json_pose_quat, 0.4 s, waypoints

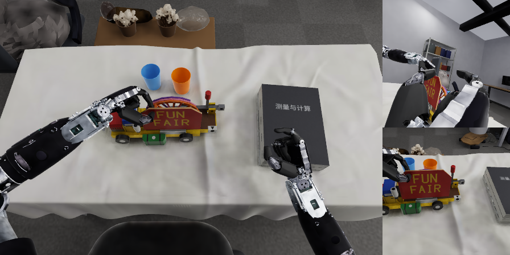R 334 -218 212, 42 77 48, 80 -56 20, 39, tips 28 11 145, 17 71 142, 2 26 75, -14 30 76, -32 34 79. L 436 72 169, 2 -76 -65, 100 2 1, 5, tips -16 35 137, -5 64 133, 6 33 70, 22 35 69, 39 39 69. Camera 112 -23 772, 42 0 -91, -1 -100 0
{"right": {"position": [0.334, -0.218, 0.212], "rotation": [0.351, -0.407, -0.307, -0.785], "gripper": 0.039, "thumb": [0.028, 0.011, 0.145], "index": [0.017, 0.071, 0.142], "middle": [0.002, 0.026, 0.075], "ring": [-0.014, 0.030, 0.076], "little": [-0.032, 0.034, 0.079]}, "left": {"position": [0.436, 0.072, 0.169], "rotation": [0.301, 0.636, 0.647, -0.292], "gripper": 0.005, "thumb": [-0.016, 0.035, 0.137], "index": [-0.005, 0.064, 0.133], "middle": [0.006, 0.033, 0.070], "ring": [0.022, 0.035, 0.069], "little": [0.039, 0.039, 0.069]}}

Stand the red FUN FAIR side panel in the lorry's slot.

{"right": {"position": [0.331, -0.232, 0.208], "rotation": [0.233, -0.466, -0.389, -0.760], "gripper": 0.049, "thumb": [0.028, 0.010, 0.145], "index": [0.017, 0.072, 0.142]}, "left": {"position": [0.435, 0.072, 0.168], "rotation": [0.300, 0.638, 0.646, -0.292], "gripper": 0.000, "thumb": [-0.016, 0.034, 0.137], "index": [-0.005, 0.063, 0.133]}}
